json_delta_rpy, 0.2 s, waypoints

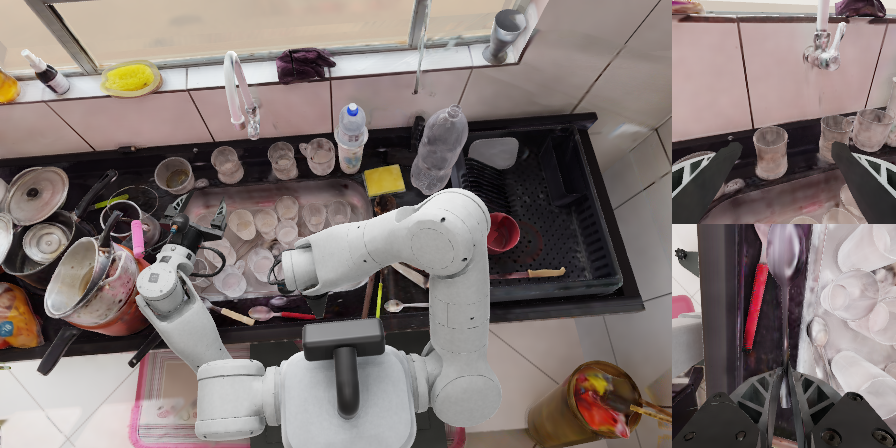R 230 52 75, 0 0 -100, 100 8 0, 8. L 463 296 195, 93 -27 -26, -28 -96 -1, 82. Camera -7 5 1182, 35 -1 -94, -8 -100 -1

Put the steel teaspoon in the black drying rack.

{"right": {"position": {"x": -0.3, "y": -45.4, "z": 6.9}, "rotation": {"roll": -0.1, "pitch": 0.1, "yaw": -0.3}, "grip": 0.00}}
